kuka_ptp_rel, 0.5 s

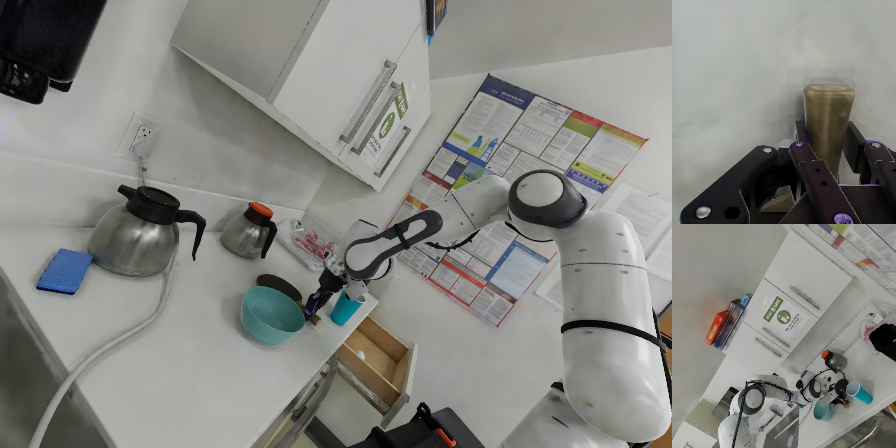R joints -2 33 7 -122 -9 154 -14, 562 54 18, -1 0 -100, -43 90 0, 31. Camera 54 670 431, 71 -69 -15, -53 -66 53

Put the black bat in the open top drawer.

PTP_REL {A1 -2.34, A2 -11.74, A3 1.89, A4 -6.78, A5 2.74, A6 -4.78, A7 -2.57}
GRIP(0.0)
